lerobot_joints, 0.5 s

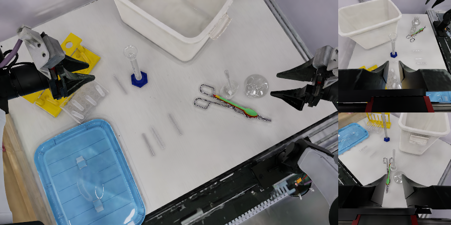R joints -51 61 47 -78 -69 -94, 202 -325 182, 72 60 -35, 65 -76 2, 46. L joints -11 121 112 -53 67 60, 435 77 213, 1 -94 -35, -100 -1 1, 33. Camera 156 9 757, 18 -10 -98, -47 -88 1
{"right_j1.pos": -51.4, "right_j2.pos": 61.4, "right_j3.pos": 46.7, "right_j4.pos": -77.6, "right_j5.pos": -68.7, "right_j6.pos": -94.1, "right_grip.pos": 57, "left_j1.pos": -10.6, "left_j2.pos": 120.8, "left_j3.pos": 111.6, "left_j4.pos": -53.3, "left_j5.pos": 67.0, "left_j6.pos": 60.1, "left_grip.pos": 41}

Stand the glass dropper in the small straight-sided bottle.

{"right_j1.pos": -52.2, "right_j2.pos": 61.8, "right_j3.pos": 48.7, "right_j4.pos": -83.0, "right_j5.pos": -70.6, "right_j6.pos": -96.8, "right_grip.pos": 57, "left_j1.pos": -10.6, "left_j2.pos": 120.8, "left_j3.pos": 111.6, "left_j4.pos": -53.3, "left_j5.pos": 67.0, "left_j6.pos": 60.1, "left_grip.pos": 42}
